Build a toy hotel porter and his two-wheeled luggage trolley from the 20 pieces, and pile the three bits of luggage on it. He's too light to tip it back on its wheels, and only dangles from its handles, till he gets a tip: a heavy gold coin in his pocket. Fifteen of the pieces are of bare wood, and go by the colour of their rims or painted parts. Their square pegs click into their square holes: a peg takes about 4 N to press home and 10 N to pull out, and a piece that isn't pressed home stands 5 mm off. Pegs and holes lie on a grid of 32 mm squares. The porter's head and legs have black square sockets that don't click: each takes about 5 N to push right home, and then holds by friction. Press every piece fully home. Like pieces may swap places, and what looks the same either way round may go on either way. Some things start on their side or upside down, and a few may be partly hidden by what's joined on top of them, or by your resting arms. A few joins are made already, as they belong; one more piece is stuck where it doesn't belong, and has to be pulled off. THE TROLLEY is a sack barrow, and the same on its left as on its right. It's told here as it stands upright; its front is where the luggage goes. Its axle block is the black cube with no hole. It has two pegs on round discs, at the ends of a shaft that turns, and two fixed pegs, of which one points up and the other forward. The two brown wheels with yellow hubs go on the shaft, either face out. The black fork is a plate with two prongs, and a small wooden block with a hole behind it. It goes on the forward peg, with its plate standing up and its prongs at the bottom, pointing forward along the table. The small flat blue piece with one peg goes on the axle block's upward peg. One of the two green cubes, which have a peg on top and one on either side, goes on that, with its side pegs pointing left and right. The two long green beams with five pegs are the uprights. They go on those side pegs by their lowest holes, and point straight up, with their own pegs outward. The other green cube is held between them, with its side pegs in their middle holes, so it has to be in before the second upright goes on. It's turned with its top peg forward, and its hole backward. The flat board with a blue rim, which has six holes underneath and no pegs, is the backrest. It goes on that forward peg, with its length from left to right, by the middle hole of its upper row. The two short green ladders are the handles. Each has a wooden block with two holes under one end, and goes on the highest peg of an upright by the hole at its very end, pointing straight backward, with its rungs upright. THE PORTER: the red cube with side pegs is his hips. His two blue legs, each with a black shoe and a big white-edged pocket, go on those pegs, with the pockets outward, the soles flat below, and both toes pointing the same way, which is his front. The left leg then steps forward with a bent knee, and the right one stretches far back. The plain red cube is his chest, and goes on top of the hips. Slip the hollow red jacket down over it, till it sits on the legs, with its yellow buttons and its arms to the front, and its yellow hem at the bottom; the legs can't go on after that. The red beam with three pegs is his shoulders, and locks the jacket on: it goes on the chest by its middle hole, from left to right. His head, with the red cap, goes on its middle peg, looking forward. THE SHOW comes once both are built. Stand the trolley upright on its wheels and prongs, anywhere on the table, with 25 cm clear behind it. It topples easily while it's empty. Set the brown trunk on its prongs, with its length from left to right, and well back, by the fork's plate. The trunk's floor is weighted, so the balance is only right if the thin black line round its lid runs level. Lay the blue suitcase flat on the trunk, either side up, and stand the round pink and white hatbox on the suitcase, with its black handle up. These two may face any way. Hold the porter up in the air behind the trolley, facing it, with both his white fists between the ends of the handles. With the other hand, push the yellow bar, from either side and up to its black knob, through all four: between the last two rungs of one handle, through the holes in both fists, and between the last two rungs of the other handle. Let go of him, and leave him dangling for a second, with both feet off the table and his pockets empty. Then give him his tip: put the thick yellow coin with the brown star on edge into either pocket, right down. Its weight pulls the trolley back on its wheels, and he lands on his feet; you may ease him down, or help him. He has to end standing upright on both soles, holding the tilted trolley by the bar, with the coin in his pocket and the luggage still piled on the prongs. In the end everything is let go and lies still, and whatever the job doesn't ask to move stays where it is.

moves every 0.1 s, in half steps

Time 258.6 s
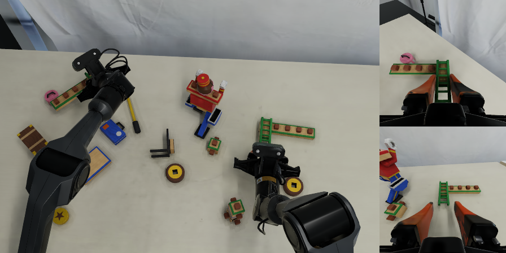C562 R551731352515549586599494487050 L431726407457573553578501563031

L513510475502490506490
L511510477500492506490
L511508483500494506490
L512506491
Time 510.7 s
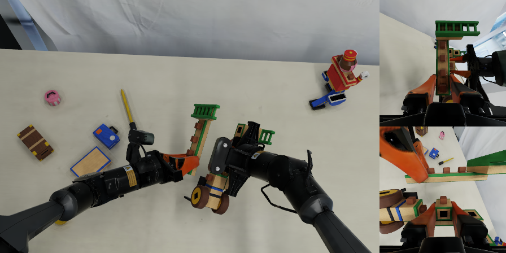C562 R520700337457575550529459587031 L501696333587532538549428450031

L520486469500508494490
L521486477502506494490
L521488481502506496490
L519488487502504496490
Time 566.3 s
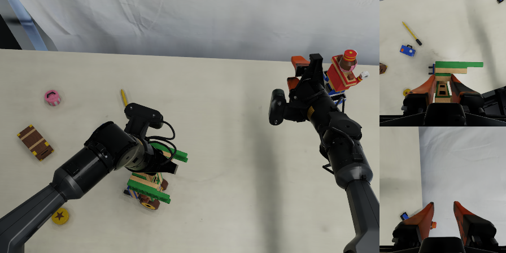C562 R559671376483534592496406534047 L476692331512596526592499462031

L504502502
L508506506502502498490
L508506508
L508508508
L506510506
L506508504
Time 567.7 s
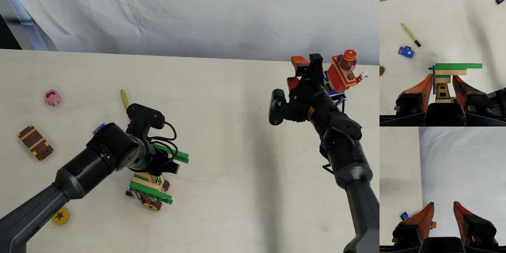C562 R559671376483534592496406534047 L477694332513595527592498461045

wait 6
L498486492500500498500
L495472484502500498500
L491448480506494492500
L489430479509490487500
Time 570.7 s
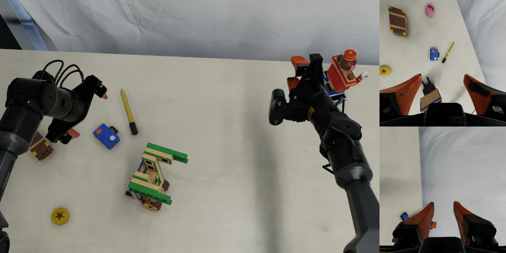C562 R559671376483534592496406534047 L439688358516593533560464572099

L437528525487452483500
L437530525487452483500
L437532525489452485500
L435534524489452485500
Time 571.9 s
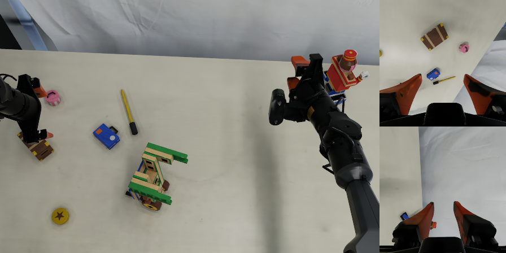C562 R559671376483534592496406534047 L406706365516595528480476595099

L435562491483454483500
L437564487481452483500
L439566483481452483500
L445562483481456483500
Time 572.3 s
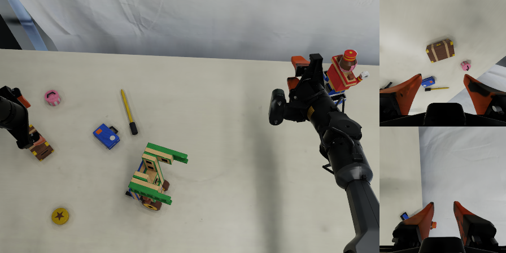C562 R559671376483534592496406534047 L395715363517596524454486588099

L461548486485468487500
L471542486487474489500
L475538483487478491500
L477538483487480491500
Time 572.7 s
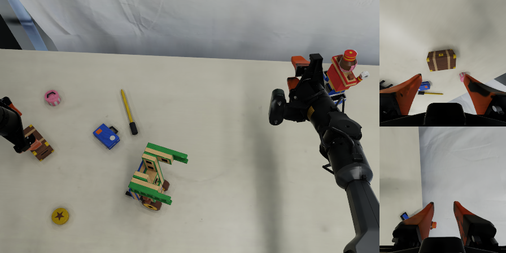C562 R559671376483534592496406534047 L390721362519596521441494580099

L479534485489482491500
L487526487492486492500
L493524490494490494500
L498524492494494496500
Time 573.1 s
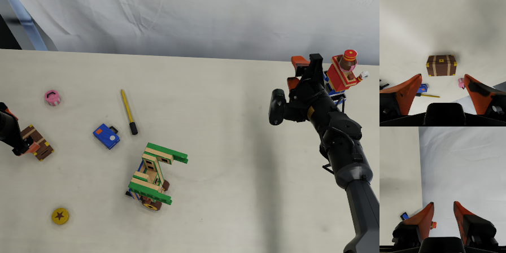C562 R559671376483534592496406534047 L388724360520596520435497576099

L500526494494496496500
L500526494494496496500
L500526494494494496500
L500522494494496496500
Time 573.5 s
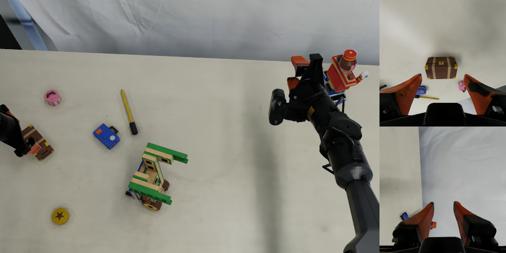C562 R559671376483534592496406534047 L388727361520596519434498575099

L500516492496496496500
L500512492
L500510494
L502508494
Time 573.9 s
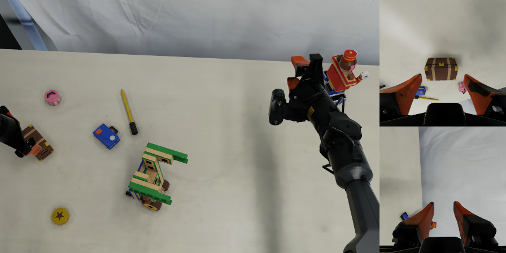C562 R559671376483534592496406534047 L387728361520596519433499574099

L502508494
L502506494
L502506494
L502504496
hold
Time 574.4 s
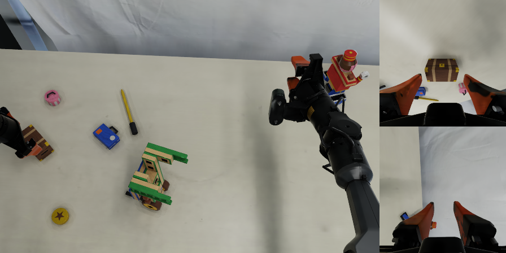C562 R559671376483534592496406534047 L387729360521596519433500574099

hold
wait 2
L504512502
L510526503498500498500
L510536505
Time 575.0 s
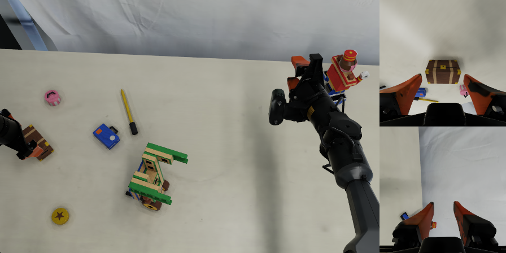C562 R559671376483534592496406534047 L388731359522596517432502574099

L508536508
L509530512
L509522512
L507514510
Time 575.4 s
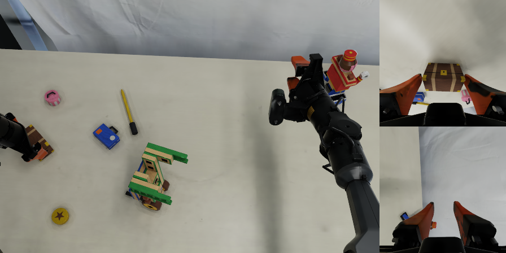C562 R559671376483534592496406534047 L389736360522596517432503573099

L507512510
L506514508
L508516508
L506514508
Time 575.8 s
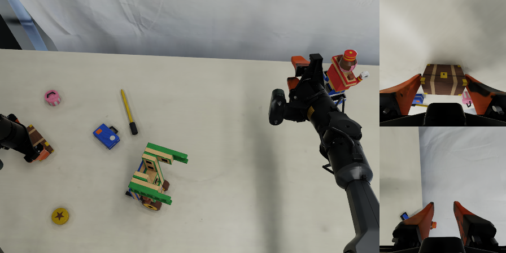C562 R559671376483534592496406534047 L389739360522596517431503573099

L506510508
L504508508
L504504508
L504502506
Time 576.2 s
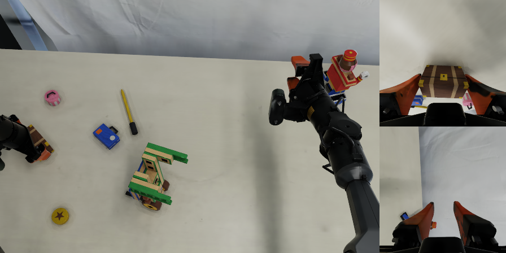C562 R559671376483534592496406534047 L389740361522596517431503573099

L504500506
L504500506
L504500506502504502460
L504500504502504502460
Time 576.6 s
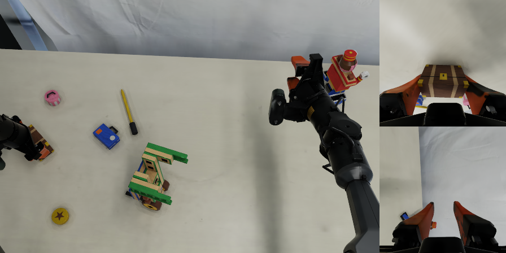C562 R559671376483534592496406534047 L390740361522596517432502573085

L502500502500502502460
L502500502500502500460
L502500502500502500460
L502500502500502500460
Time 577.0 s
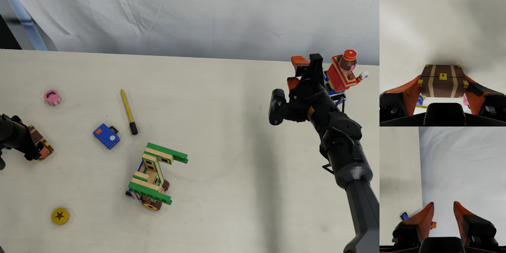C562 R559671376483534592496406534047 L390740361522596517432502573084

hold
hold
hold
hold
hold
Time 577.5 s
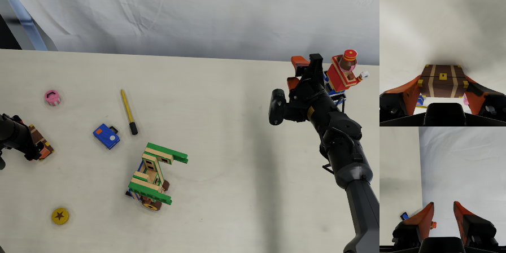C562 R559671376483534592496406534047 L390740361522596517433502574084

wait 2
L500482500
L500464500
L524442503504508502490
L544422506508518504490
L564420507510528505490
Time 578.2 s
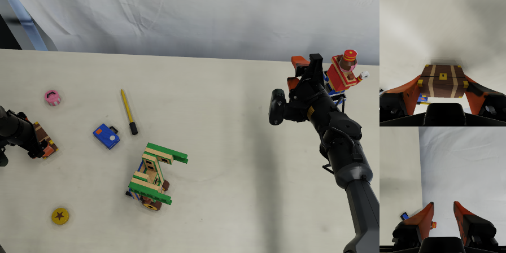C562 R559671376483534592496406534047 L396736362523596516438502578084

L574428506512532505490
L564442503512530503490
L566452496510530503490
L569458488508532502490
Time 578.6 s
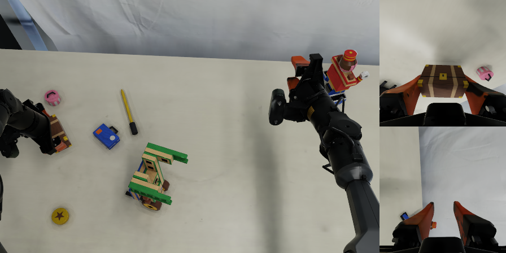C562 R559671376483534592496406534047 L408729363524596516453497588084

L567464484506528502490
L571468478506530500490
L575468474506530500490
L567470474504528500490
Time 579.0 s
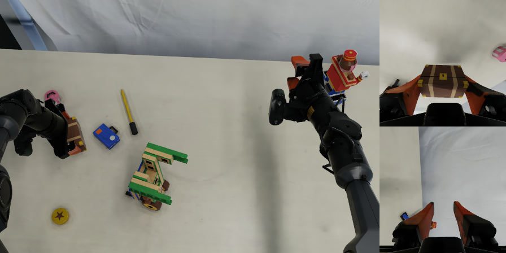C562 R559671376483534592496406534047 L420727361526596513470496595084

L569472470504530500490
L570474466504532498490
L562476467504530498490
L566478462502530498490
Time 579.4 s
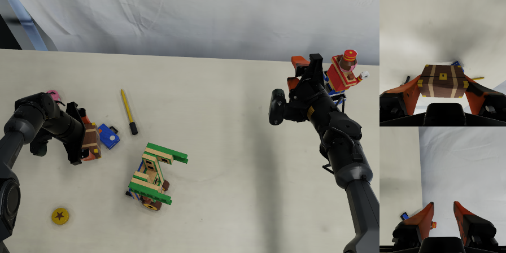C562 R559671376483534592496406534047 L432727356528596508487495599084

L566480456502530498490
L560482459502528498490
L558484453500530498490
L559488449500532498490
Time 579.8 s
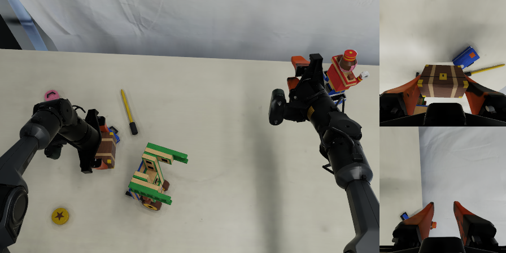C562 R559671376483534592496406534047 L443727350529596502505496600084

L551488449500528498490
L551492443498528498490
L549496439496530498490
L543496444496528498490
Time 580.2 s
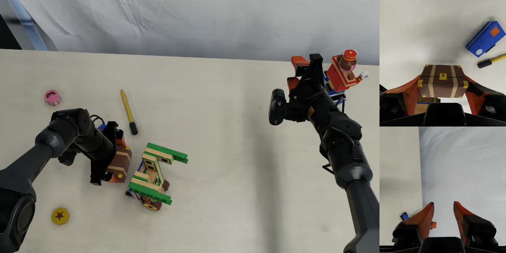C562 R559671376483534592496406534047 L452729341528596494523499597084

L535500448494524498490
L528502454496518498490
L520502461496514498490
L516502467498512498490
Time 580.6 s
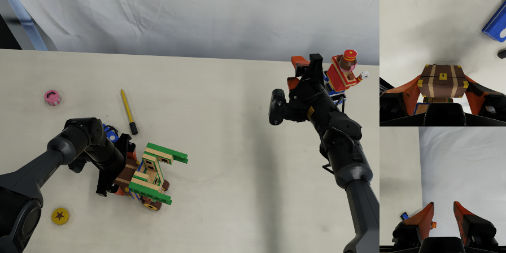C562 R559671376483534592496406534047 L457732334527595487534503594084

L511496479500508498490
L507498488
L506502496
L504504498
